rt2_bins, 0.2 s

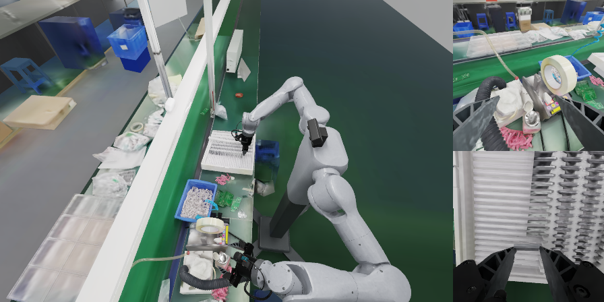R 316 -245 117, 7 18 -98, 2 -98 -17, 31. L 354 406 289, 74 -30 -60, -36 -93 1, 78. Camera 331 566 1117, 8 -63 -77, -99 -12 0

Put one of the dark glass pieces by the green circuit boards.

0 127 143 148 123 126 126 204 128 128 128 128 128 128 0
